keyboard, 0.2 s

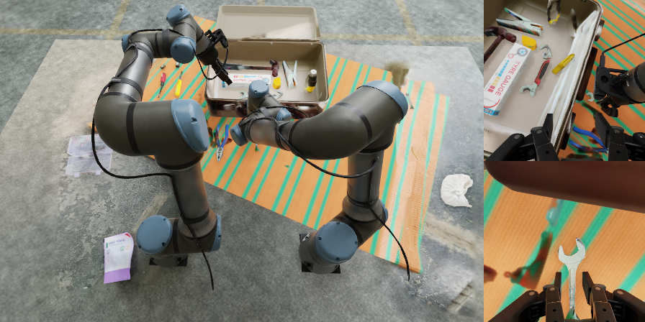R 50 1019 678, 0 100 0, 99 0 12, 31. L -69 786 815, 50 87 -1, 30 -18 -94, 60. Camera 1034, -1 88 48, 100 1 0

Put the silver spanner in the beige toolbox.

R> r3 s1 x31 L> x1
